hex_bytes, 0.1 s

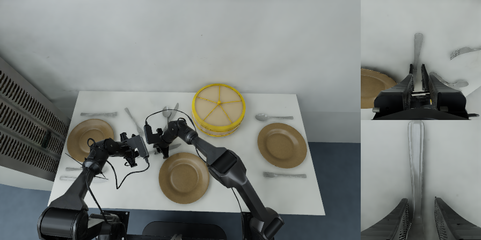R -136 977 313, -49 86 -14, -27 0 96, 25. L -201 879 280, 31 91 27, -38 -15 91, 25. Camera 990, -2 90 43, 100 2 0

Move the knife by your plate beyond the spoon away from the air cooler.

800800800800800800FFF800800800800800800BEC
